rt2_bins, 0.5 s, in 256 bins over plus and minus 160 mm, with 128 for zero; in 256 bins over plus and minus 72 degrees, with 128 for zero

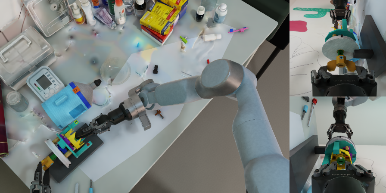R 493 34 120, 12 99 -1, 2 0 100, 21. L 475 175 118, 79 -61 -3, -4 -1 -100, 78. Camera 126 24 1280, 28 -21 -94, -59 -81 0

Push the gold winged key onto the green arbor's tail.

0 128 128 128 128 128 128 221 128 127 129 128 128 128 162
